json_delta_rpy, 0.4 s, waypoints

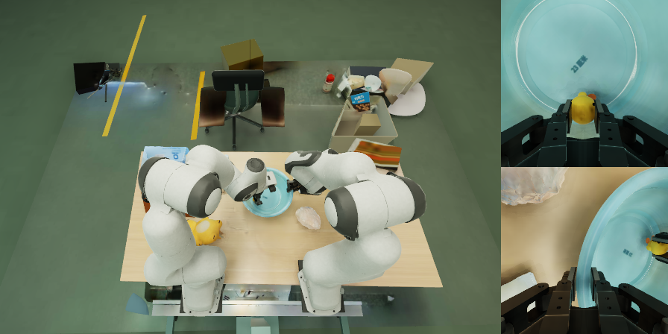R 369 -151 80, -3 38 -93, -5 92 38, 16. L 342 18 42, -2 -2 -100, -96 -27 3, 23. Camera -111 44 1237, 46 0 -89, -1 -100 0

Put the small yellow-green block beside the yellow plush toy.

{"right": {"position": {"x": 0.0, "y": -0.1, "z": 0.0}, "rotation": {"roll": -0.1, "pitch": -0.1, "yaw": -0.1}, "grip": 0.00}, "left": {"position": {"x": 2.9, "y": 7.0, "z": 66.9}, "rotation": {"roll": 1.0, "pitch": -1.2, "yaw": -0.9}, "grip": 0.01}}
